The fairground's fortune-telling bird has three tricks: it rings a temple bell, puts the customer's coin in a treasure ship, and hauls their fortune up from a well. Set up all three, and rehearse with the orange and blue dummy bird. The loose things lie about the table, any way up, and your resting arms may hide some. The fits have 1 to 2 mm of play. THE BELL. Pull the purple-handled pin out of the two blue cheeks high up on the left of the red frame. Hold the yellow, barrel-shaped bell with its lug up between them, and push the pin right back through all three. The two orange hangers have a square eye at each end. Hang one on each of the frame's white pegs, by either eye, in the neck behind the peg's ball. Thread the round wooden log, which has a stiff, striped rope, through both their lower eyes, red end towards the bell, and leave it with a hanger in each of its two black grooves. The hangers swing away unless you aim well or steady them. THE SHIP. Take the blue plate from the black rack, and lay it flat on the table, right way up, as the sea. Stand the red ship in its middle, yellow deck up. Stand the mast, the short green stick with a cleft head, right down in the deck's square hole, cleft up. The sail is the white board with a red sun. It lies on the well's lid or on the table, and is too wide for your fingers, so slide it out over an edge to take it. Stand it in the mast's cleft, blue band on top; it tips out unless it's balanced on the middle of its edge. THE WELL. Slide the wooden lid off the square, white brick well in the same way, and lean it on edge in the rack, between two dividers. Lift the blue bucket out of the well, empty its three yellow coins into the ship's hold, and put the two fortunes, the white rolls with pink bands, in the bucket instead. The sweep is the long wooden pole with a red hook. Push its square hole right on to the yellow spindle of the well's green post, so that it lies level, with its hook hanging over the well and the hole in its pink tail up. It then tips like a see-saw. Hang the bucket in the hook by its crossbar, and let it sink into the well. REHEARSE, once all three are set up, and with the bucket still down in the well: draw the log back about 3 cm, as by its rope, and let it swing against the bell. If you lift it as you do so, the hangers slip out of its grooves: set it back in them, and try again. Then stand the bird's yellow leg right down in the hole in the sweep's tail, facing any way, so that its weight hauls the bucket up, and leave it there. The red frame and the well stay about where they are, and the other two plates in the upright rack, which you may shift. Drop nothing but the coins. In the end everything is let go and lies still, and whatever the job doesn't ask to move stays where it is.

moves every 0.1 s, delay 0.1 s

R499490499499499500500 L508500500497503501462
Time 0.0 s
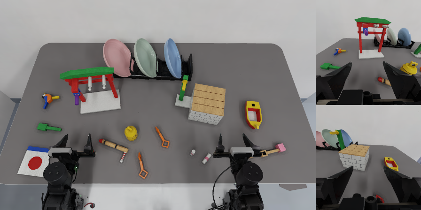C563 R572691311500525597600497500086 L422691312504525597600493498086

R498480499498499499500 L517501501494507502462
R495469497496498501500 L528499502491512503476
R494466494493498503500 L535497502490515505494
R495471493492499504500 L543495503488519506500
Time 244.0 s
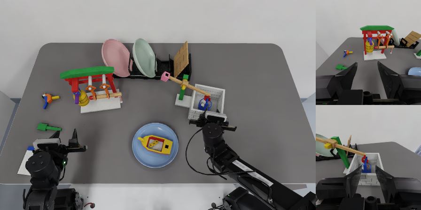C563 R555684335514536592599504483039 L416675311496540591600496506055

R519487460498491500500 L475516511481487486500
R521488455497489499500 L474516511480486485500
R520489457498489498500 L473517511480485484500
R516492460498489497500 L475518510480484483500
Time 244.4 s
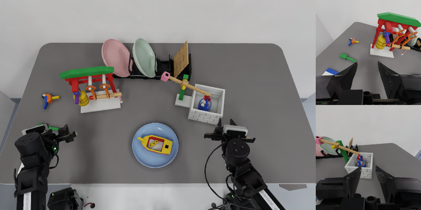C563 R565677320505534594600506492039 L405680316489562577595483527055

R510495468498491498500 L476519510480483483500
R506494475499492498500 L476519509480483484500
R501496487499494499500 L476520508479482484500
R497498495500495499500 L475520507479482485500
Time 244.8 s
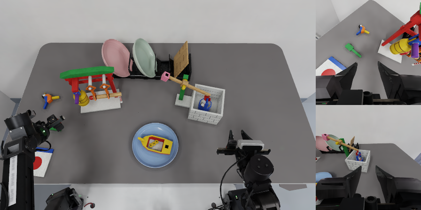C563 R571675309499536593600504500039 L395687320490582556581474552055

R496498499501497499500 L474521506479481485500
R498496500 L473521505479480485500
R499497500 L473520505480480484500
R499497500 L473519504480480484500
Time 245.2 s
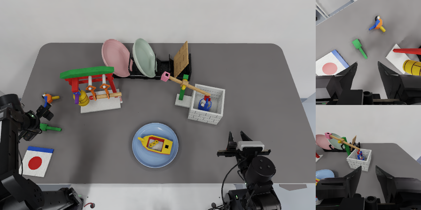C563 R570675308497536593600503502039 L384695325497595533560476576055

R499497500 L475519504480480483500
R500498500 L477520504480479482500
R500498501 L481519502481480483500
R499498501 L484517500481482484500
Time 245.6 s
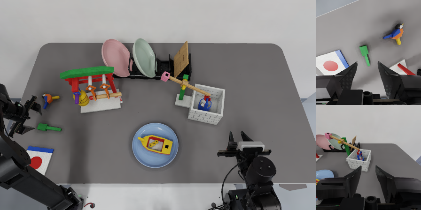C563 R570675308497536593600503502039 L371701329510599512533485593055

L491513498484486487500
L496511496487490490500
L501506494491494493500
L504504493494497495500
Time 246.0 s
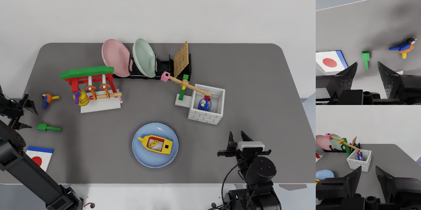C563 R570674308497535594600503503039 L366706331522598501516496599055

L504502493496499497500
L504503494497500497500
L504503495497500497500
L503503495497500497500
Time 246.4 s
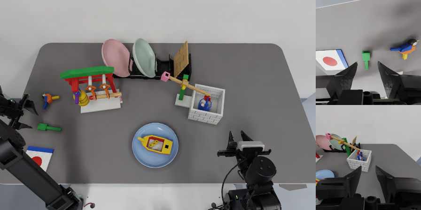C563 R570674308496535594600503503039 L366706330523597500515497599055

L502502496
L501501497
hold
hold
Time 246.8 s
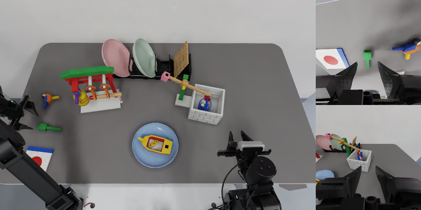C563 R570674308496535594600503503039 L367706329525597498515499599055

hold
L502507499
L503512499
L503517501500500501500
L502518503
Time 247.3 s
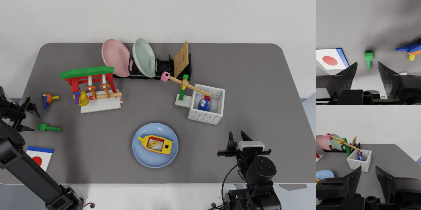C563 R570674308496535594600503503039 L368710328526596496515500599055

L501515502
L502513502
L502511502
L501509502
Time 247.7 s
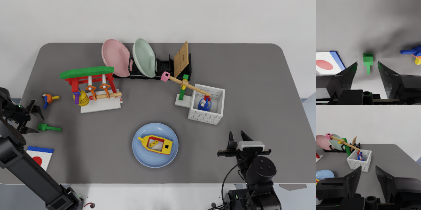C563 R570674308496535594600503503039 L369715328526596497515499599055

L501508502
L501507501
L501507501
L501508501
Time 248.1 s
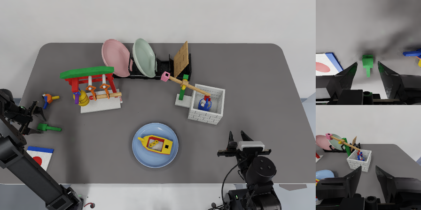C563 R570674308496535594600503503039 L370718328526597497515499599055

L501507501
L500504502
L500501502
L500501502500499501460
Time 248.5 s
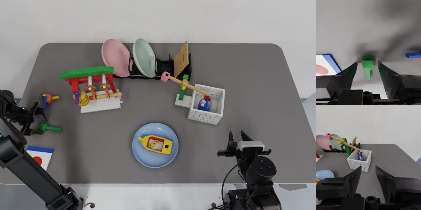C563 R570674308496535594600503503039 L370720328526597497515499599055

L500501502500499501460
L499501501500499501460
L499501499500500501473
L499501499500500501473
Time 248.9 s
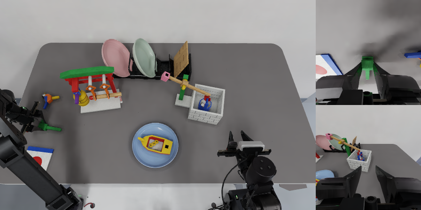C563 R570674308496535594600503503039 L370720329526597498515499599027

L499501499500500501473
hold
hold
hold
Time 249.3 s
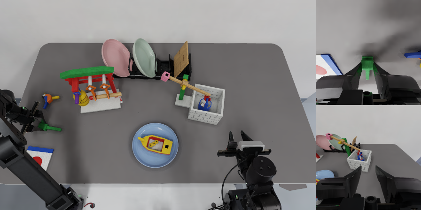C563 R570674308496535594600503503039 L370720329525597498514498599027

hold
L499494499
L500488499
L508479498502503500490
L517471500506506498490
L532471498511513496490
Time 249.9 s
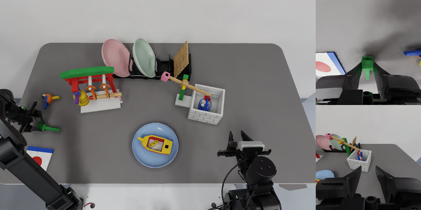C563 R570674308496535594600503503039 L370716328523597497516499599027

L543475496514519494490
L551479495518523494490
L553483495521526494490
L553485494522527494490
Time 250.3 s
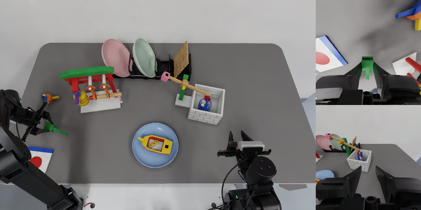C563 R570674308496535594600503503039 L386708324527596506539483591028

L552485495522528494490
L550484495522528494490
L549484495522528494490
L548483496523528494490
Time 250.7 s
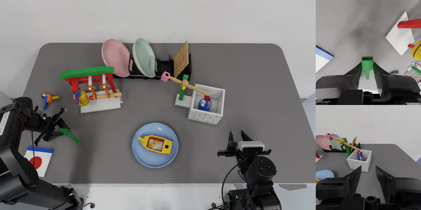C563 R570674308496535594600503503039 L405705320536592517565462566028

L547481496523528494490
L547480497523528493490
L547479497523528493490
L547479496523527492490
